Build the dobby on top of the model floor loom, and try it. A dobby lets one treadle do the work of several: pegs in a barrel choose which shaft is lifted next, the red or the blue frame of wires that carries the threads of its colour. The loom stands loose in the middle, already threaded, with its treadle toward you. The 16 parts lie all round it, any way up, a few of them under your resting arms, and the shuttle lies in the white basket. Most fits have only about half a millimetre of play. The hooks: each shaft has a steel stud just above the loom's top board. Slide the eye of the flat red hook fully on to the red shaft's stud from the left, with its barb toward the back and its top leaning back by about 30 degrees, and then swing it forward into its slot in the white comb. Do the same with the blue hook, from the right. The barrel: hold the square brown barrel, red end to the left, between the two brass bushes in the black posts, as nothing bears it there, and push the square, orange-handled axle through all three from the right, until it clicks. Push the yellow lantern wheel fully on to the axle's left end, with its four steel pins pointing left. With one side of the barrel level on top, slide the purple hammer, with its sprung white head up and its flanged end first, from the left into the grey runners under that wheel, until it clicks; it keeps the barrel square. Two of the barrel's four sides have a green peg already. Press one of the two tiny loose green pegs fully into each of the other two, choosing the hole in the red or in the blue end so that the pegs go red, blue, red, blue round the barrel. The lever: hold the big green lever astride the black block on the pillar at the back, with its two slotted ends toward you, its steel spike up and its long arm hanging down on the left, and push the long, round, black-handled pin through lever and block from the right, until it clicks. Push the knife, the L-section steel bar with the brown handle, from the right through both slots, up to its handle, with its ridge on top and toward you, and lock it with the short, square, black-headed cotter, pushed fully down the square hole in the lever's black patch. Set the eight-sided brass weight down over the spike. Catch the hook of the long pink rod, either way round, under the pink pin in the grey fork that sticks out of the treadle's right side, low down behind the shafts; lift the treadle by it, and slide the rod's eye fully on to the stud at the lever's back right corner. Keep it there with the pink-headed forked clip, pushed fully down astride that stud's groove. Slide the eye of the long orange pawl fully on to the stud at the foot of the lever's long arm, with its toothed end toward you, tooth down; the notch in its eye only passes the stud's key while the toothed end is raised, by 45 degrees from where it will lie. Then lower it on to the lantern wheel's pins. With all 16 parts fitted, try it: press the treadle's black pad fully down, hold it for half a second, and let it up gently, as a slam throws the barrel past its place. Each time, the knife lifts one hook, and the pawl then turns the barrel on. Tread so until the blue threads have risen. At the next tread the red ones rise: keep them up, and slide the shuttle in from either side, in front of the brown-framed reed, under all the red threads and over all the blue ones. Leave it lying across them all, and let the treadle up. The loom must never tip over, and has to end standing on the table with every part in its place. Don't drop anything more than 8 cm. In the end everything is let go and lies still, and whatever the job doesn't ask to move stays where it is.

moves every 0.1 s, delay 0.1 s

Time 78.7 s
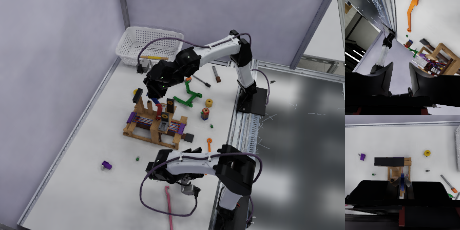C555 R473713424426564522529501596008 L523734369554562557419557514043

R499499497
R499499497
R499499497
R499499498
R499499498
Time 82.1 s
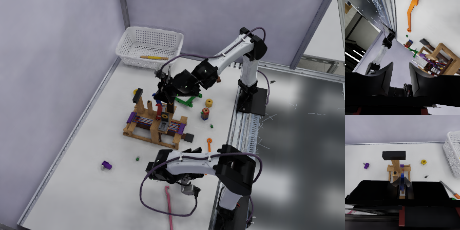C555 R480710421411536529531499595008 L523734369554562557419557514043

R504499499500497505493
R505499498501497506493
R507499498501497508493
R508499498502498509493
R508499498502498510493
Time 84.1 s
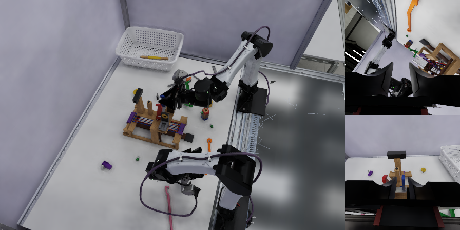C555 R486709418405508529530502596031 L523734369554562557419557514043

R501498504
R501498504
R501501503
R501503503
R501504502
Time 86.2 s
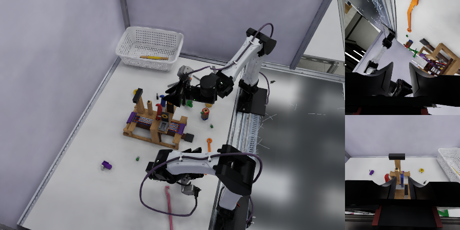C555 R491704418405508529529500596031 L523734369554562557419557514043

R499502498
R499502498
R499502499
R499502499
hold
hold
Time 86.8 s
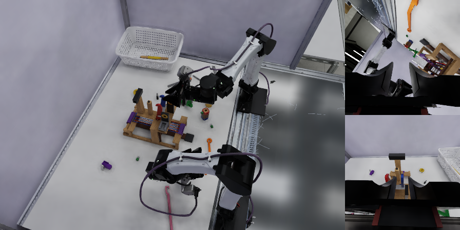C555 R491704418405508529529501596031 L523734369554562557419557514043

hold
hold
hold
R505493499500499500529 L498494501500504507500
R510487498500499500529 L495488502499509513500
R515481505498498499520 L496486505499513520517
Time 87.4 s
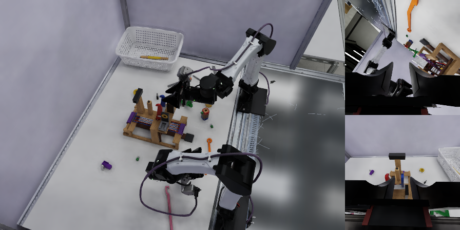C555 R491704417405508529529501596050 L522733369553562557419556515043

R520476515496498499500 L499487506498517524517
R520479533493497498500 L507492506496518524512
R518488543491495497500 L506495506496518525500
R513503537494495495500 L502498504497514521500
R510525537494493492500 L499500504498513521500
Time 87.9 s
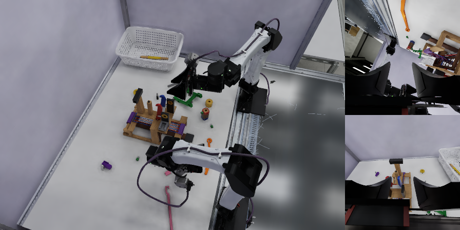C555 R496694424404507525526511596060 L523729372548574547412539529060

R508538531493490490500 L498501504498512521500
R509543530493489489500 L498501505499513522500
R509541531489489490500 L498499506500514524500
R509540525485487492500 L496499507500514525500
R508539517486488492500 L495500507500513523500
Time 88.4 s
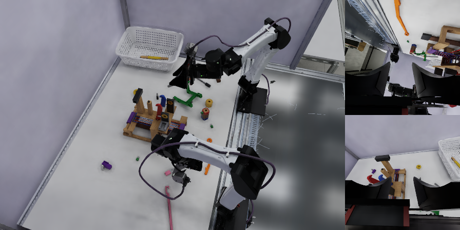C555 R498702439403516518521520596060 L525730373541582539412525541060

R507544513484487491500 L494500508501514525500
R506544508481487492500 L493501510501515527500
R507546506480487492500 L493502512502517530500
R505540504479488494500 L493502513502518531500
R504521495484490498500 L491503513503518532500
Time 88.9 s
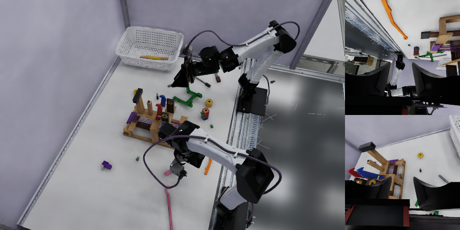C555 R499719449405530506517536592060 L528731376529590531417507556060

R502507491489491501500 L490504514503518532500
R502501490494494502500 L489506515503518532500
R502502494497496502500 L489507515503517531500
R503503497498497501500 L489508516504517531500
R503504499 L488506518505517532500
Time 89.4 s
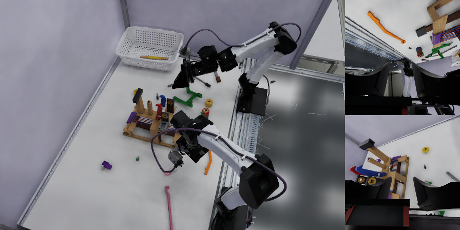C555 R499721448405531497512546588060 L529733380510595528433486573060

R503504500 L487505520506517532500
R502501500 L486503523507517533500
R501498501 L485503524507516533500
R500496502 L486502526508516533500
R500497502 L486500528509516533500
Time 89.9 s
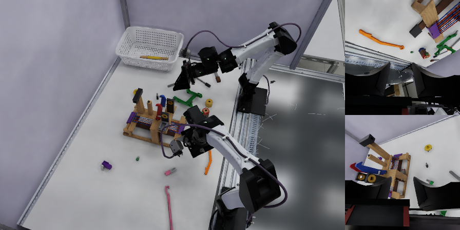C555 R500723446405531494510547588060 L531738384491595529458469585060

L486498529510516533500
L487496531510516533500
L488495532511516533500
L489493533512516533500
L489493533512516533500
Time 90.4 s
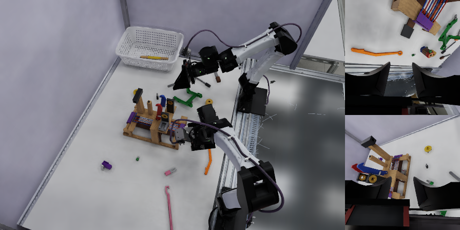C555 R500722447405530494510547588060 L533743390473589537489459591060

L490491534513515533500
L492489535513515533500
L494489535513515532500
L495489535513515532500
L496490535513514532500
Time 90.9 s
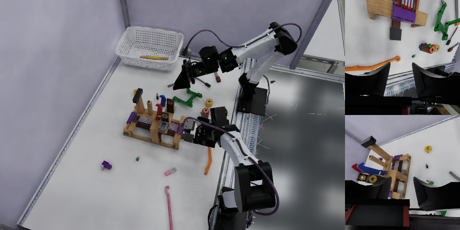C555 R500722447405530494510547588060 L535747397460577549523456587060

L498491535513514532500
L500489534513514531500
L501486534514513531500
L502484534514513530500
L503483534515513530500
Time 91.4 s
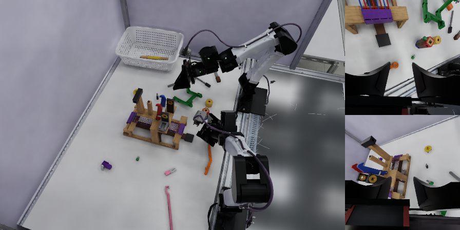C555 R500722447405530494510547588060 L539752404453563562555465576060

L504481534515513530500
L505479533516512529500
L505476535517512529500
L505474536518512528500
L503475538518512527500
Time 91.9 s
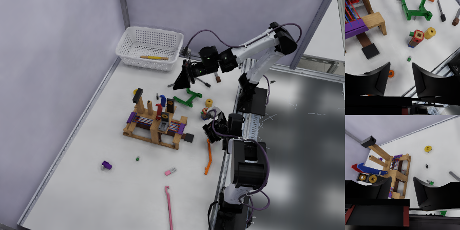C555 R500722447405530494510547588060 L543757412453546575578483560060

L501474538519510524500
L500472534519508520500
L500472529518506514500
L499471526518504509500
L499473523517502506500
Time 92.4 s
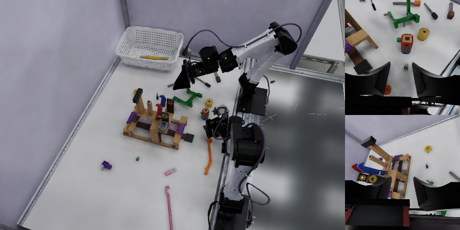C555 R500722447405530494510547588060 L543760420455532584588501547060

L499476521515501504500
L497476520515500503500
L496474521515499502500
L495475520515499502500
L495476519514499502500
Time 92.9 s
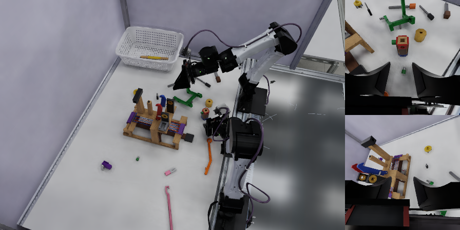C555 R500722447405530494510547588060 L543762423458528586590503543060

L496475516513499501500
L497473514513498501500
L497472513513498500500
L497472512513498500500
L497473512513498500500
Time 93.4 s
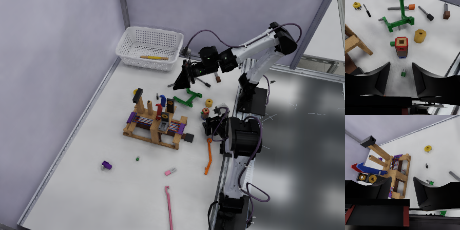C555 R500722447405531494510547588060 L543763425458527587591504542060

L497473512513497500500
L497475511512497500500
L497480507509497500500
L497487503507498500500
L498492501504498500500
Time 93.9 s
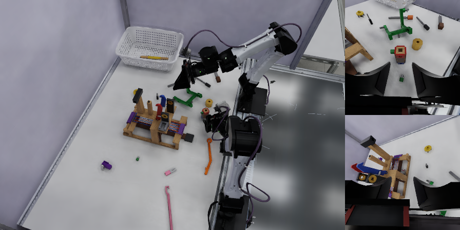C555 R500722447405531494510547588060 L543757428458520588590500543060

L499496500
hold
L500502499
L501503499
L501503499
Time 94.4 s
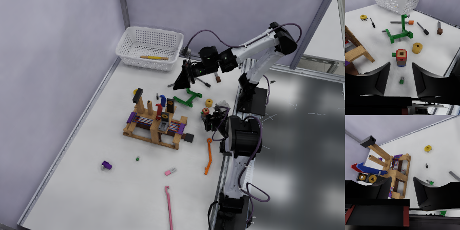C555 R500722447405531494510547588060 L542755428456516588589499545060

L501503499
L501503499
L501503499
L501503499
L501503499
L501503499
L501502499
L501502499
L501502499
L501502499
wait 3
L499504503
L497508506500501500500
L495511510
L494508513
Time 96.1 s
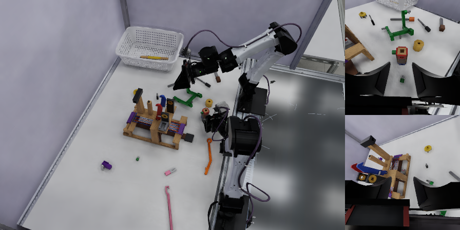C555 R500722447405531494510547588060 L542759428456519588589501545060

L494497514504501500500
L495491515506501500500
L496490514507501500500
L496492514506500500500
L495494513505500501500
